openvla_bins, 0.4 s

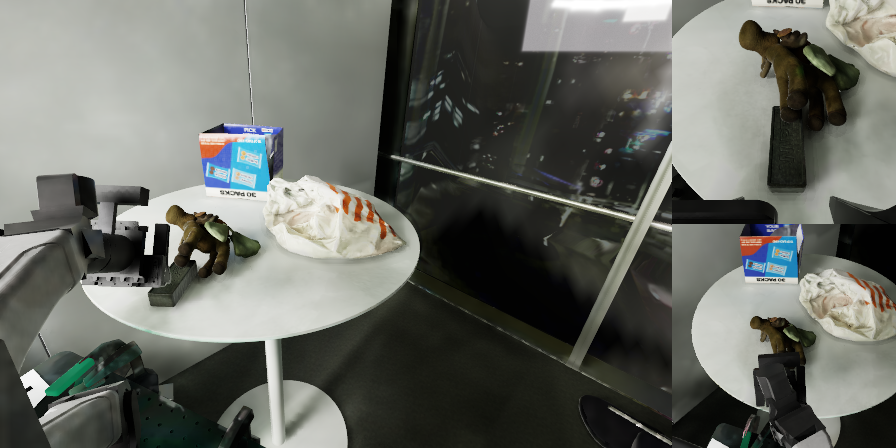R -336 97 583, -3 11 99, 100 3 3, 74. Camera 443, 4 -90 -43

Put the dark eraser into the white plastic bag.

128 128 128 128 128 127 255
